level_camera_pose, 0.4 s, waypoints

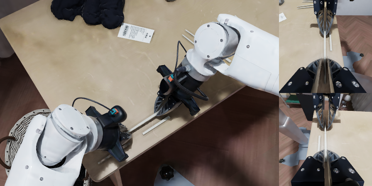R 53 794 355, -48 82 -32, -56 0 83, 6. L -37 796 294, 47 82 32, 56 0 -83, 18. Camera 820, 0 89 46, 100 0 0
R513698339452582468444500583006 L491699324547582532556500417018

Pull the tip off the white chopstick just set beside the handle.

R513698339452581468444500583000 L491700323547582532557500418000
